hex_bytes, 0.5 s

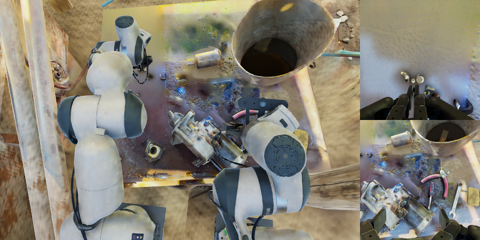R 180 750 231, 4 90 44, 100 0 -9, 89. L -222 1095 639, 0 100 3, 99 -1 16, 7. Camera 1139, -3 95 32, 100 3 0

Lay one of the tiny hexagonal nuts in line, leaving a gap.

8008008008008008000185189447F68118B9741FE9
